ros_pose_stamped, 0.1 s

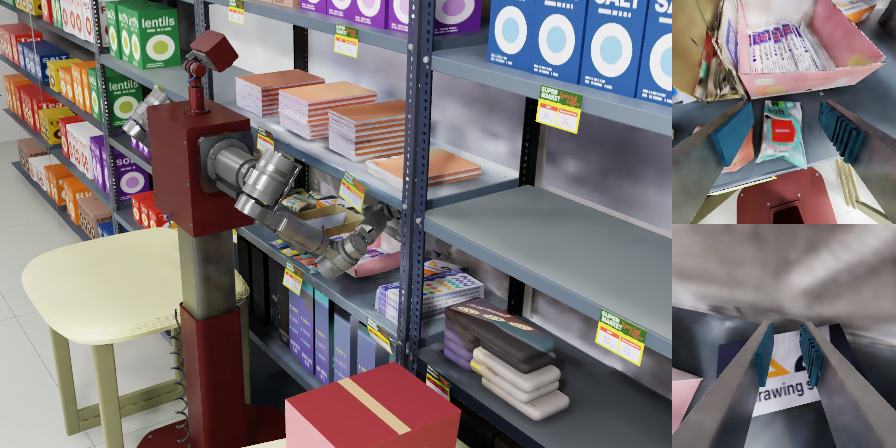R 650 -240 64, 71 15 -69, 21 -98 0, 24. L 354 -22 49, 73 -18 -66, -20 -98 6, 61. Camera -848 -1966 1091, 50 78 -38, 84 -54 0
right_pose: {position: {x: 0.6502, y: -0.2399, z: 0.0643}, orientation: {x: -0.914, y: -0.095, z: -0.392, w: 0.040}}
right_gripper: {position: 0.0242}
left_pose: {position: {x: 0.3538, y: -0.0220, z: 0.0493}, orientation: {x: 0.907, y: -0.079, z: 0.409, w: 0.066}}
left_gripper: {position: 0.0611}

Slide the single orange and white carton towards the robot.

right_pose: {position: {x: 0.6503, y: -0.2398, z: 0.0645}, orientation: {x: -0.914, y: -0.095, z: -0.392, w: 0.040}}
right_gripper: {position: 0.0238}
left_pose: {position: {x: 0.3674, y: -0.0004, z: 0.0573}, orientation: {x: 0.894, y: 0.019, z: 0.434, w: 0.114}}
